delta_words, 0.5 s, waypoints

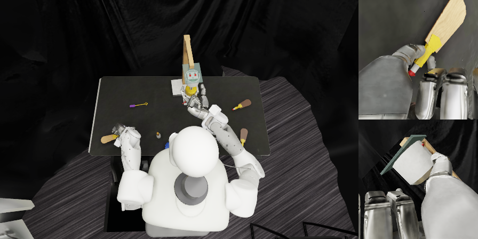R 79 866 498, -9 -50 86, 99 -1 10, 85, tips -54 -53 202, -52 -152 201, -17 -80 100, 3 -81 93, 21 -87 83. L -395 1248 347, -63 75 -20, -30 0 96, 12, tips -31 92 193, -31 113 195, -13 80 100, 8 81 93, 26 87 83. Camera 1275, 1 94 35, 100 -1 0

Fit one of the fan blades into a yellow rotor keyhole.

R right 0 open 3t500500500i500500500 L up 18 near 1 tipaway 0 close 12r500500500
